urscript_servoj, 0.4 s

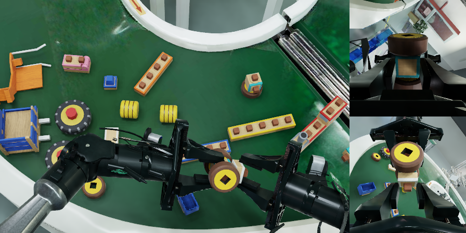R joints 11 84 -53 88 57 26, 303 -40 227, 31 91 -28, 73 -4 68, 31. L joints -19 88 -60 -87 58 -28, 287 -1 244, 18 -95 -24, 73 -3 68, 31. Camera 10 22 1019, 42 9 -90, 20 -98 0
servoj([0.1884, 1.4732, -0.9206, 1.5404, 0.9991, 0.4551]) # right
rq_move(145) # right
servoj([-0.3345, 1.5375, -1.0387, -1.5186, 1.0158, -0.4960]) # left
rq_move(143) # left

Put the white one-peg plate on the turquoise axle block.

servoj([0.2093, 1.4688, -0.9158, 1.5503, 1.0096, 0.4444]) # right
rq_move(255) # right
servoj([-0.3473, 1.5415, -1.0432, -1.5153, 1.0206, -0.5031]) # left
rq_move(255) # left
